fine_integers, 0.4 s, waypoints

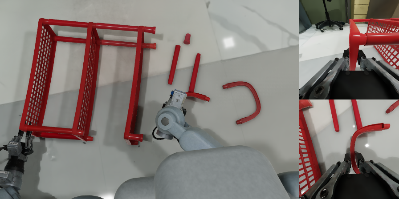R 377 -63 58, 35 -17 -92, -47 -88 -1, 15. L 355 517 133, 95 -20 -24, -20 -98 1, 18. Camera 69 80 1432, 25 -3 -97, -11 -99 0
37685,-6262,5789,29072,-7292,5977,1458,35519,51684,13274,23675,-2352,18461,1809

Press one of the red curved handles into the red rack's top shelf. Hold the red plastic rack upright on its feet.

38354,-829,20731,32515,-6142,6118,0,35529,51496,14086,23762,-2493,18491,0
